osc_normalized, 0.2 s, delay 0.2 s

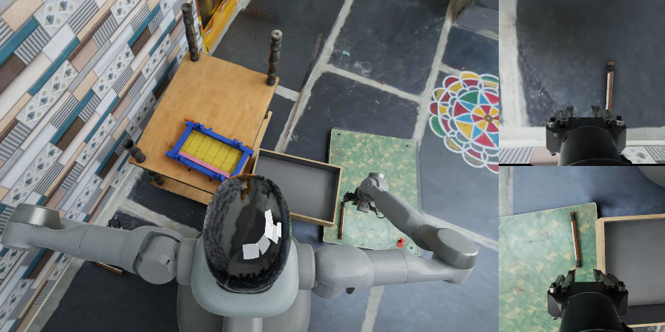R 347 -455 183, 7 -1 -100, 19 98 1, 38. L 47 622 110, -2 17 -99, -97 25 6, 38. Camera -41 0 1533, 36 2 -93, 9 -100 2

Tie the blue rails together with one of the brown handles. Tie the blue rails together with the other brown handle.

[-0.086, -0.014, -0.125, 0.001, 0.031, 0.039, 0.19, -0.107, 0.076, -0.052, 0.032, -0.053, -0.012, 0.20]
